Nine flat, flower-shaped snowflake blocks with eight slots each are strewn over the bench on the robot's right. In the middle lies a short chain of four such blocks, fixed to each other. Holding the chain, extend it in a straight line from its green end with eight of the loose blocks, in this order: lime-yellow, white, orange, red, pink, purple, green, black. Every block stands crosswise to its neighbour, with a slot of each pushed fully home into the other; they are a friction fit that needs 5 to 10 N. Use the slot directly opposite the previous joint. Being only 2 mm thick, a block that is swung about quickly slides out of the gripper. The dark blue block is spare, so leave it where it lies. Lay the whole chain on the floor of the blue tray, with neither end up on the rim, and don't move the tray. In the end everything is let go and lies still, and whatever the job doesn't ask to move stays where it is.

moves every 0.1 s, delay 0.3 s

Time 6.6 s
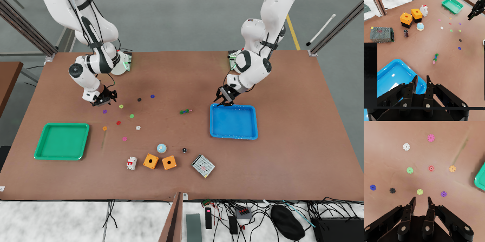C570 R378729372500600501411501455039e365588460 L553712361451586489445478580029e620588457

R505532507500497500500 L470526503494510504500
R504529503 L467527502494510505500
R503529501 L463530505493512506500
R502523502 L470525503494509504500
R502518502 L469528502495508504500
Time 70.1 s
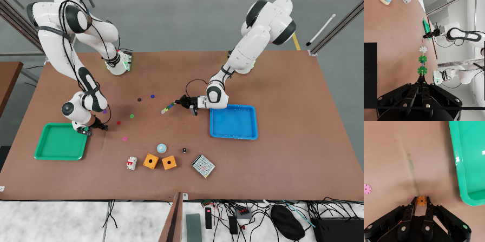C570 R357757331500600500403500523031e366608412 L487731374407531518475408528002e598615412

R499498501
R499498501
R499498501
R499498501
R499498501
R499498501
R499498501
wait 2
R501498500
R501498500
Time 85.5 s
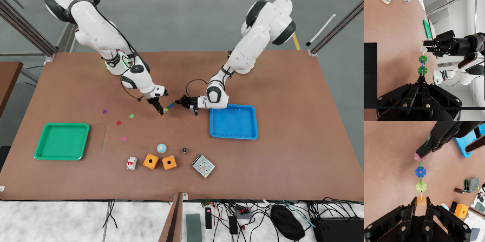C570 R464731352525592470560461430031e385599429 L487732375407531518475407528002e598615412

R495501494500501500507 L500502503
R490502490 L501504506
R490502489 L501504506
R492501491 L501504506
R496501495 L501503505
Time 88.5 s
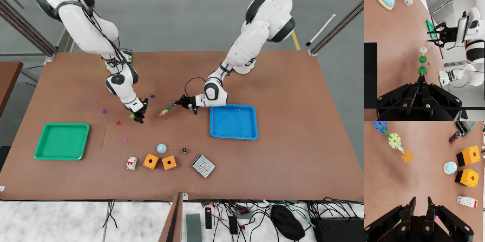C570 R430736340512595470498470405038e378598429 L487734374411542514465414537002e597612415

R462500514507531498500 L509493509478501484498
R462500515507531498500 L509494508479502484498
R462500515507531498500 L509494507481502485498
R462500515507531497500 L508494505483502487498
R462500514507531497500 L507494504485502489498
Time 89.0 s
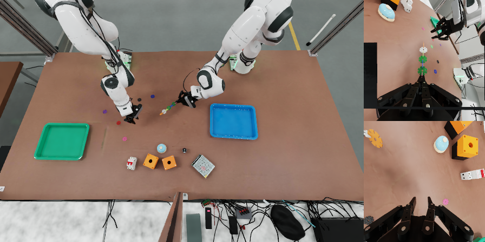C570 R417739339505597475464478409038e376598429 L489733376422562501449434555002e594607425

R462500514507531497500 L505495502487501491498
R462500514507531497500 L503494501489501493498
R463500514507531497500 L501494499491501495498
R463501514508531497500 L500494498493501497498
R464501514508531497500 L499494496495501499498
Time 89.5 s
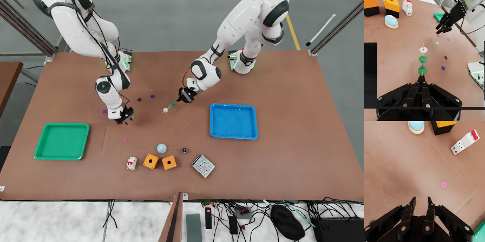C570 R404741339500598481434486426038e375598428 L491733378434574490440455566002e591605430

R465502513508531497500 L499494495496501500498
R466502511507531497500 L499494495497501500498
R467503510507531497500 L499494495497501500498
R473509509507530497500 L499494496
R479514508507528497500 L499496498
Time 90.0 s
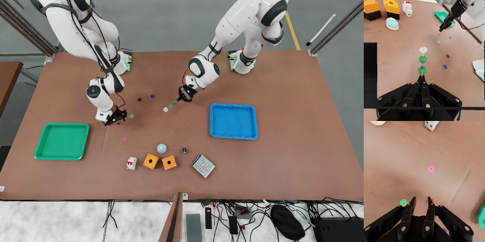C570 R391744340498599489412493453038e372598428 L492733379436576487439460568002e590605432

R487515507506522497500 L499497500
R494517505505518497500
R498516503504514498500
R501515502504513498500
R501513501503511498500
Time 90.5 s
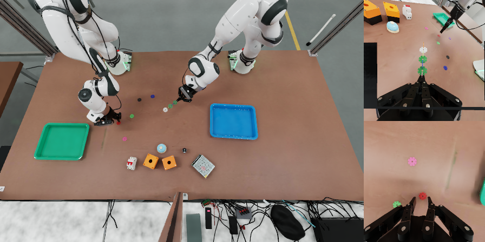C570 R381747342498600495402497481038e370598426 L491732377436576485439462570002e590604433

R501512500503510498500
R501511500502510499500
R501510500502510499500
R501509500502509499500
R502507500501507499500
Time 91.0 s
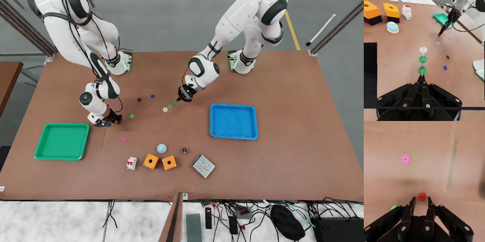C570 R380752343499600499400499490038e371601422 L491732377436576485439462570002e590604433

R502504499501506499500
R502502500500505499500
R502501500500505499500
R502500500500505499500
R502500501500505499500
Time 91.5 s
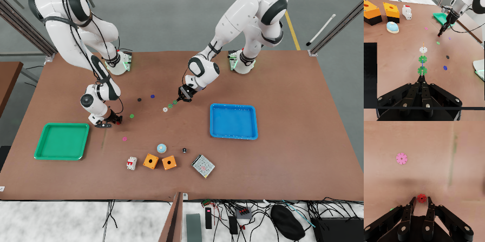C570 R380755343499600500400499495038e371602420 L491732377436576485439462570002e590604433

R501500501500504499500
hold
hold
hold
hold
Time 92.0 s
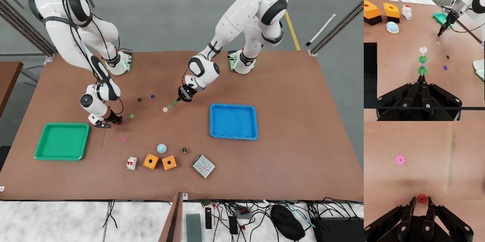C570 R381755342500600500400500499038e371602420 L491732377436576485439462570002e590604433

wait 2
R501501501500501500500
R501501501500502500500
hold
R500500501500503500500
R499500501500503500500
R499500501500503500500
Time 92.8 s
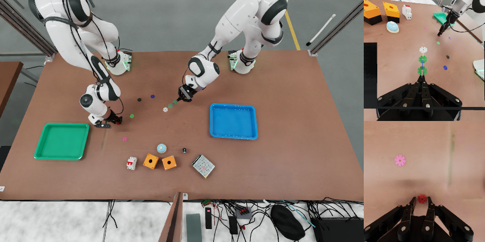C570 R381755342500600500400500500038e371602420 L491732378436576485439462570002e590604433

R499500501500503500500
R499500501500503500500
R498500501500503501500
R498500501500503501500
R498500501500503501500
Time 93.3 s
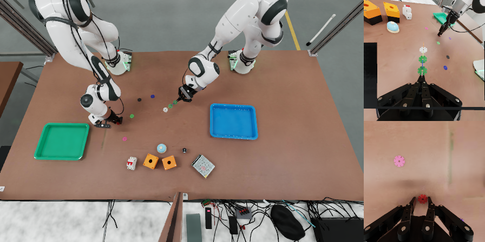C570 R381755342501600500400501504038e371602419 L492732377436576485439462570002e590604433

hold
R499500501500503500500
hold
R499499500500503500500
R500499500500503500500
